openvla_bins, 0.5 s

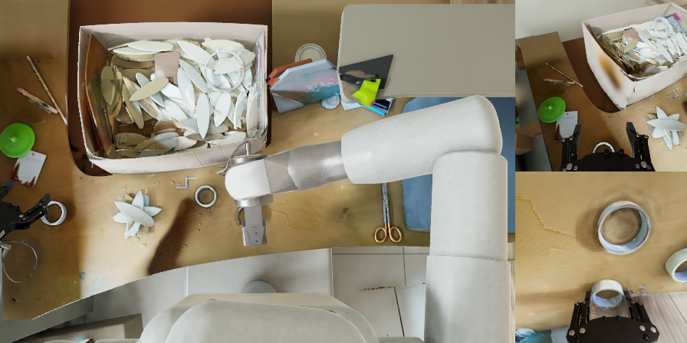R -15 -8 984, -1 -9 100, -100 4 -1, 50. L -444 43 848, 29 -65 71, 94 34 -8, 70. Camera 988, 0 -17 -98

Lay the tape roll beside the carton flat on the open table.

128 124 109 128 128 128 157 128 128 128 128 128 128 255
